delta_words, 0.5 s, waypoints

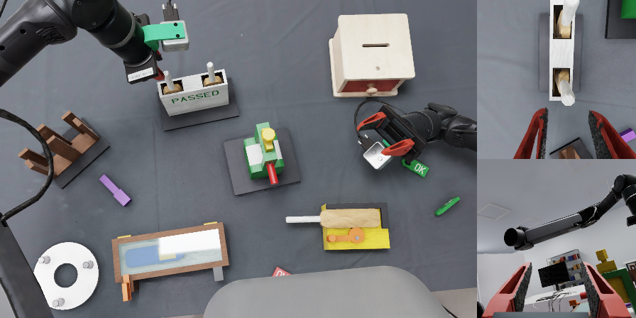R 243 706 198, -76 -56 -33, -54 27 79, 56. L -146 688 322, 24 97 4, 20 -1 -98, 31. Camera 921, 0 98 22, 100 0 0

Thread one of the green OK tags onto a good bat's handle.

R right 18 down 41 near 31 tipaway 24 cw 8 tipright 13 open 1 L up 3 tipaway 0 open 1
